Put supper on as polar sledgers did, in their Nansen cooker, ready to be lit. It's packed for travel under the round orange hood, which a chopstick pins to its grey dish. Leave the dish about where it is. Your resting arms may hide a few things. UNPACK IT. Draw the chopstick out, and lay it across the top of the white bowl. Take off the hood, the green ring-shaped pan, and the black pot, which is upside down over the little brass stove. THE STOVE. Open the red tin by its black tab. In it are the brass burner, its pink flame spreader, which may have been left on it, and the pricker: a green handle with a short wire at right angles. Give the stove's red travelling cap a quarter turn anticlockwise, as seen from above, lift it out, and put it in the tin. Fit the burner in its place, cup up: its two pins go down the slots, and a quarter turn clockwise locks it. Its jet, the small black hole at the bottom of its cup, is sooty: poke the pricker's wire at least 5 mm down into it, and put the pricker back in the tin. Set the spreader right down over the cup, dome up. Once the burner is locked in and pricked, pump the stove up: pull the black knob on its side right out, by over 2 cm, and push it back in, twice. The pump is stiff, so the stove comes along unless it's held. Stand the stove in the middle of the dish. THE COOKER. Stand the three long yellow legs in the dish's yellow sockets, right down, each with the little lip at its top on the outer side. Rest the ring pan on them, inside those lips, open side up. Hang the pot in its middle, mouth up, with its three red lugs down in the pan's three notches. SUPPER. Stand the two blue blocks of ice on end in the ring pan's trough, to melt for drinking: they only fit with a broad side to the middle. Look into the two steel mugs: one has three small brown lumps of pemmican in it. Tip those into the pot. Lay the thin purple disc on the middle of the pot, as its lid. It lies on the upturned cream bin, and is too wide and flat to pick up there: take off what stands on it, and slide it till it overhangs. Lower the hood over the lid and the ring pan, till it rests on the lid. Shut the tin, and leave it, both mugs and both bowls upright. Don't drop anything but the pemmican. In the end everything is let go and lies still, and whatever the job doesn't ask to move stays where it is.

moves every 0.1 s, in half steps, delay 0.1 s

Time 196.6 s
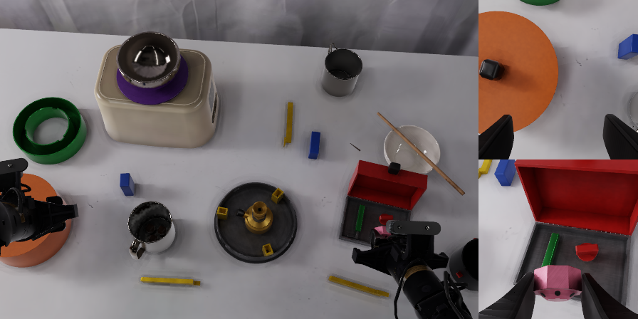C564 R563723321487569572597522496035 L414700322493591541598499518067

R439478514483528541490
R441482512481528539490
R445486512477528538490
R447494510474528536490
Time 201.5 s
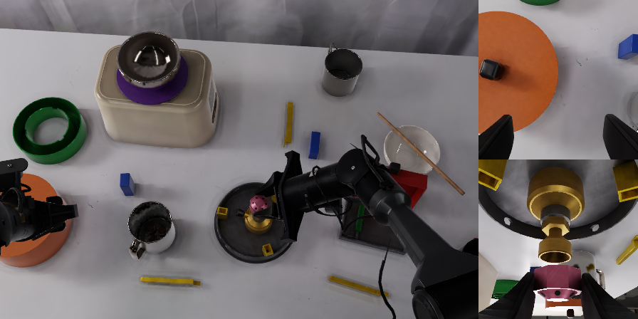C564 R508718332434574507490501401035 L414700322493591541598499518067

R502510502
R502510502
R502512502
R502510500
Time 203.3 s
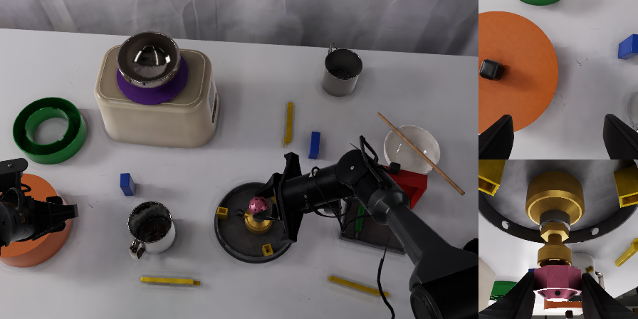C564 R508720332433574507491501400035 L414700322493591541598499518067

R502504502
R504504504
R504504506
R504504504
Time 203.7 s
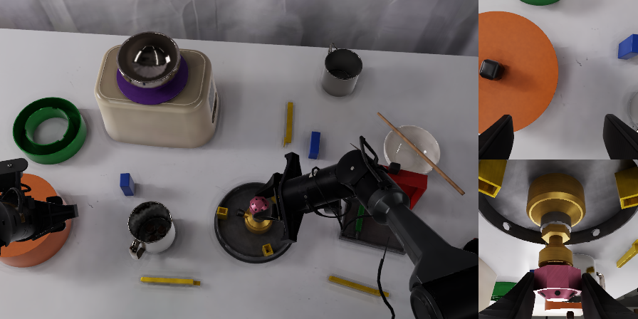C564 R508720332434574507490501400035 L414700322493591541598499518067

R502502504
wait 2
R500502502
hold
R500504502
R500506500
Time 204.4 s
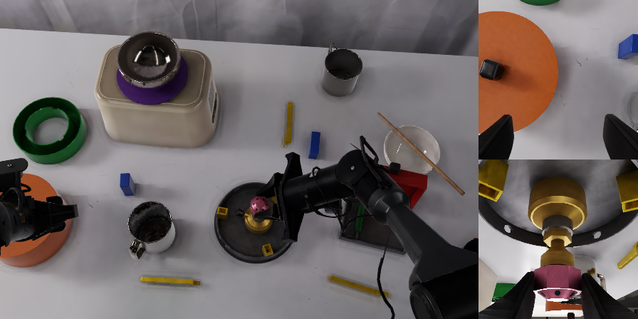C564 R508721332434575507490501400035 L414700322493591541598499518067

R500506500
R500508498
R498508498
R498508498
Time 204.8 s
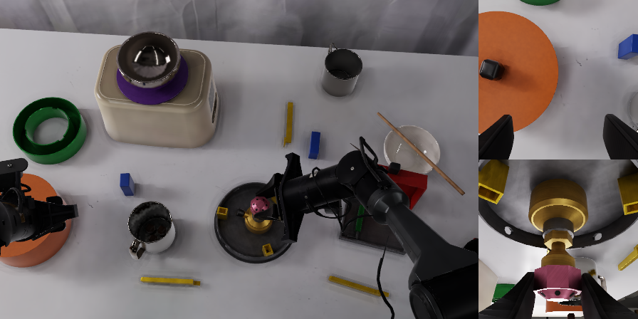C564 R508722332434574507490501401035 L414700322493591541598499518067

R498512498
R498514498
R498512498
R498506498
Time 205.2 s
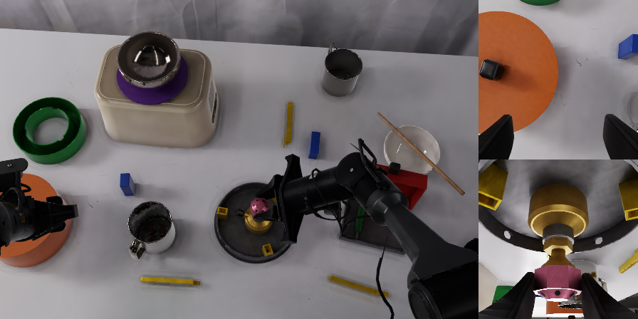C564 R508723332433574508490501401035 L414700322493591541598500518067

R500506498
R500506498
R500506498
R500506498
R500506498
R500504498
R500504498
R500504498
R500504498
R500504498
R500504498
R500504498
R500504498
R500504498498500498514
R500504498498500498514
R500504498498500498511
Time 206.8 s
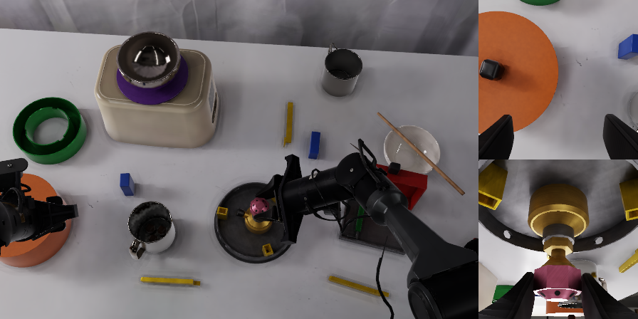C564 R508724333434575507490501401046 L414700322493591541598500518067

hold
R498492498
R498492500
R506456502506496498500
R512420503510494495500
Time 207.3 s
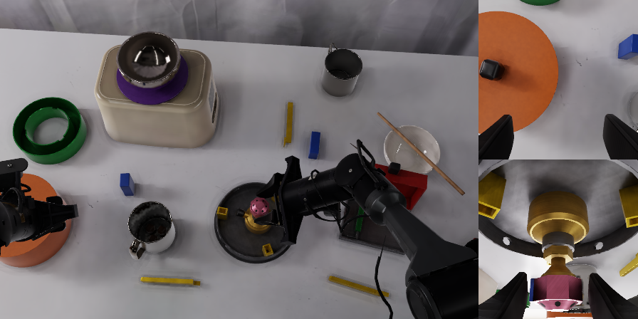C564 R508725332435575507489500401047 L414700322493591541598500518067

R530420506521484489500
R547432511529476484500
R559456514535472480500
R565466518537468477500
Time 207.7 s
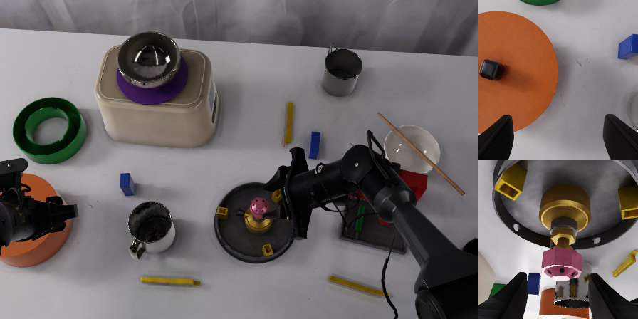C564 R514718333440580509500511401047 L414700322493591541598500518067

R565466518537466477500
R565464518536466475500
R567464517536466473500
R567464519536466473500
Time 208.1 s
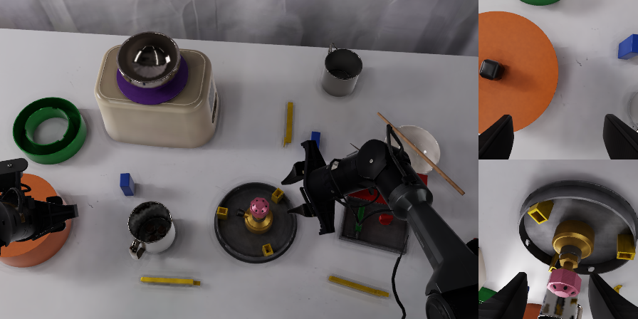C564 R524716336449585513520526406047 L414700322493591541598500518067

R567464519534464472500
R567466519532464472500
R569464519530464470495
R571464519530464468495
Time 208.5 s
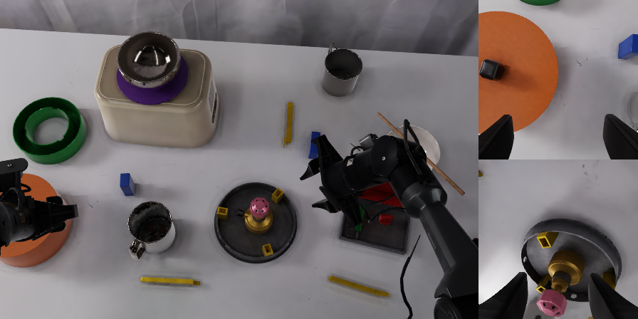C564 R535715339459590517542535416045 L414700322493591541598500518067

R571464517528464466500
R571464517526464466500
R571462519524464466500
R573462519524464464500
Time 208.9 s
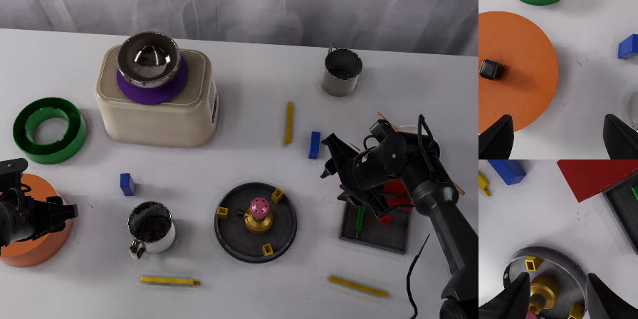C564 R545714341471594520564534431043 L414700322493591541598500518067

R573462519522464464500
R575462519519464463500
R575462519517464463500
R573462517515466463500
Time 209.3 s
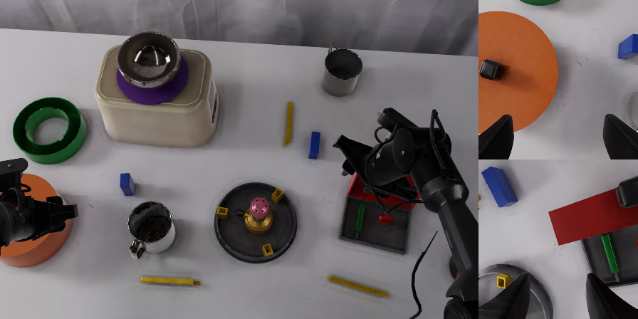C564 R556712344485596523582525449043 L414700322493591541598500518067

R553464512512476473500
R547466511510480475495
R545466511508482477495
R545466511509482479500
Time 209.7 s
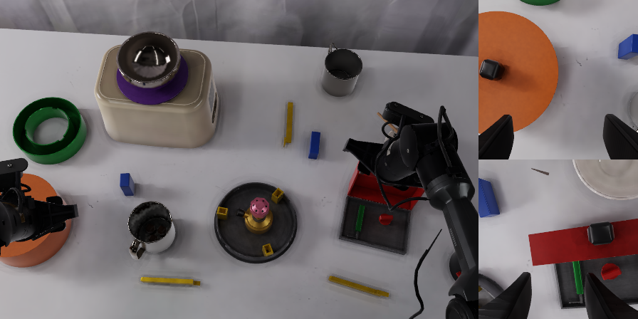C564 R563710346494597524591515462039 L414700322493591541598500518067

R541468511509484481500
R535474510507488483500
R531478508507490485500
R529480508507492487500
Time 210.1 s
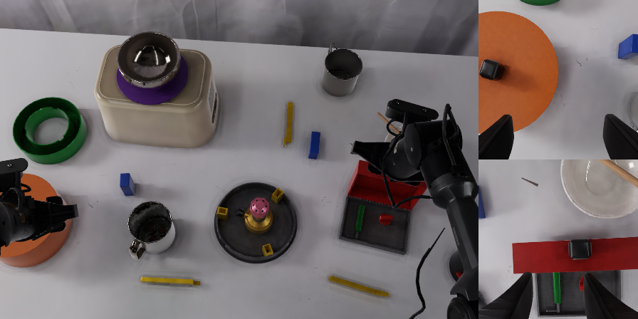C564 R568710346500597525595508470039 L414700322493591541598500518067

R529484510505492488500
R529486510505492488500
R523486510505494490500
R517484509506496494500
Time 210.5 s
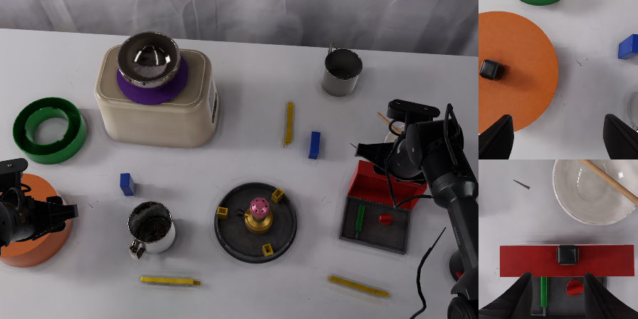C564 R570710347504597525596503474039 L414700322493591541598500518067

R513484509506498496500
R511484509506500498500
R511484509506500498500
R511482509506500498500
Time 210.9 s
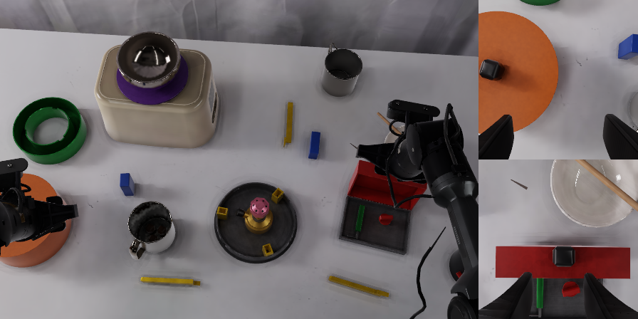C564 R571710347504597525597502475039 L414700322493591541598500518067

R511482509506500498500
R511482509506500498500
R511482509508500497500
R511482509508500497500
R511482507506502498500
R510484505506502498500
R510484505
R510484505
R510484505
R510482505
R510482505
R508484505
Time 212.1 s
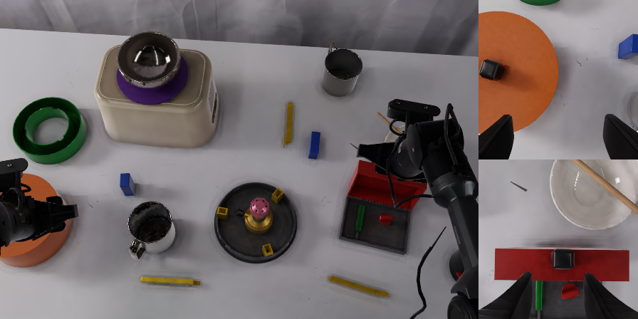C564 R571710347505597526597502475039 L414700322493591541598500518067

R506484506
R506484506
R506484506
R506484506
R506484506
R506484504
R504486504
R500488504
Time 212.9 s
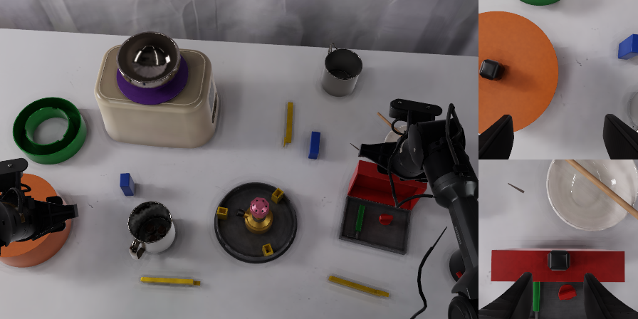C564 R572709347505596526597501475039 L414700322493591541598500518067

R500490504
R500490504
R500490502
R500492502
R500492502
R500492502
R500492502
R500492502
R500492502
R500494502
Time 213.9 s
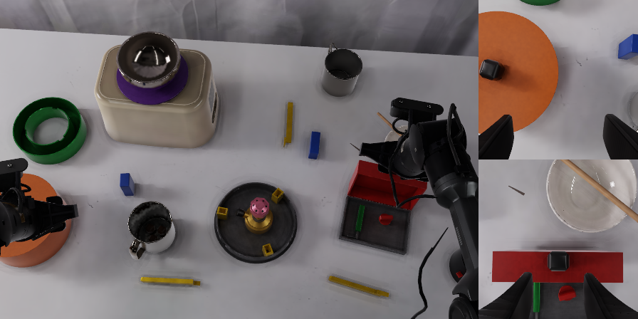C564 R572709348505596527597502475039 L414700322493591541598500518067

R500496502
R500496500
R500496500
R500496502
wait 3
R503524510500500500495
R503550518500502500495
R505560520500502500495
R505568512
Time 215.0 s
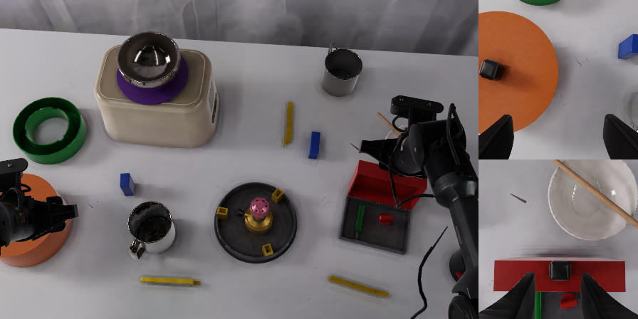C564 R572711351505595530597503474033 L414700322493591541598500518067

R502548504
R502530500
R500520496
R500518494
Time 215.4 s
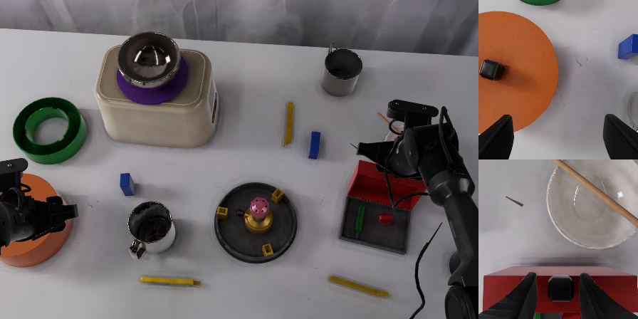C564 R573715352506595530597503474032 L414700322493591541598500518067

R500518494494500500495
R502518494494500500495
R502518494494500500495
R500518494494500500495
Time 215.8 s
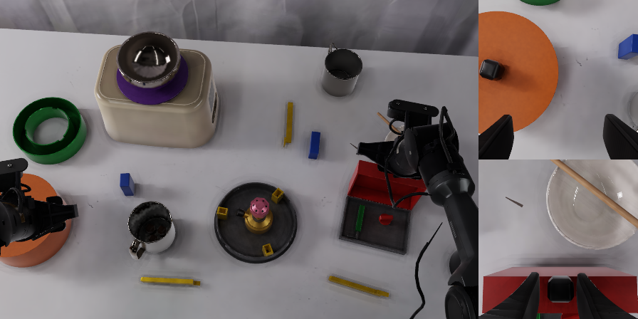C564 R573715352506595530596503474027 L414700322493591541598500518067

R500518494494500500495
R498518494494500500495
R498518494494498500495
R498518494494498500495
